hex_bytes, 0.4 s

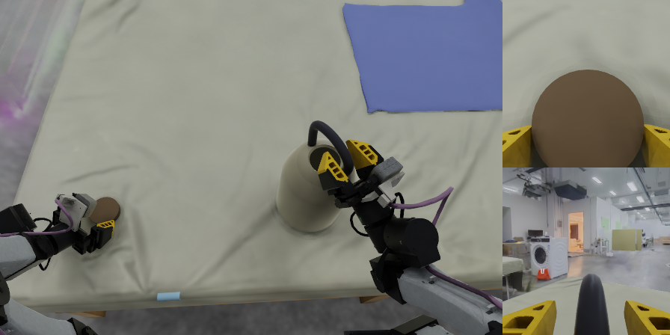R 170 525 316, -49 -36 80, 85 0 52, 47. L -360 810 296, 45 58 68, 83 0 -55, 70. Camera 822, 2 88 47, 100 -2 0

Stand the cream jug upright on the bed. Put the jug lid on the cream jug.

8647F27A58136448057D58517F37C37F87ED7F652A
